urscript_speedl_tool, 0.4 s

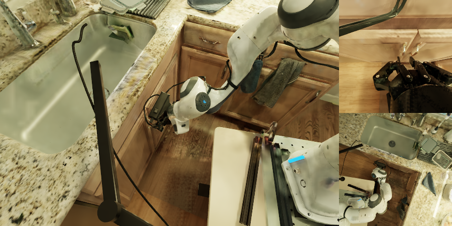R -64 788 436, -54 82 21, 38 1 93, 39. Camera 520, 0 85 53, 100 0 0

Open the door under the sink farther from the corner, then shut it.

speedl(in_tool([0.018, 0.001, 0.037, 0.00, 0.00, 0.00]), a=5)
rq_move(143)
